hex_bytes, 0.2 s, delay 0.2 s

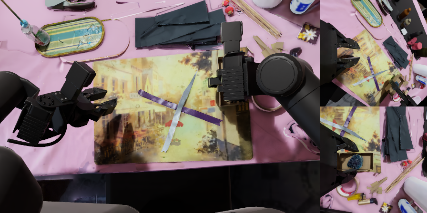R 61 813 157, -1 99 15, 100 0 3, 68. L -274 738 108, 26 92 29, 77 -1 -64, 35. Camera 847, -17 98 11, 99 17 0

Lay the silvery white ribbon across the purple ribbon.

80080080080080080078C7D67D67D87F17FD812AB2
